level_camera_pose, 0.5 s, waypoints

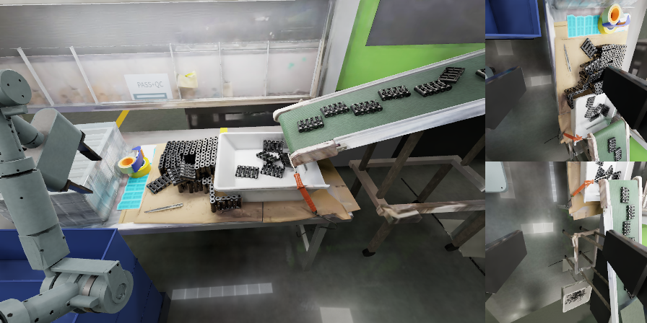R 385 146 242, 2 92 40, 0 -40 92, 88. L -408 428 436, 2 92 39, -1 -39 92, 88. Base. Head 0 42. Camera 818, -1 66 75, 100 1 0
R596537311502592540500460592088 L398607359502592539499461592088 B500500500 E500500

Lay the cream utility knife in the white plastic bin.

B524503510
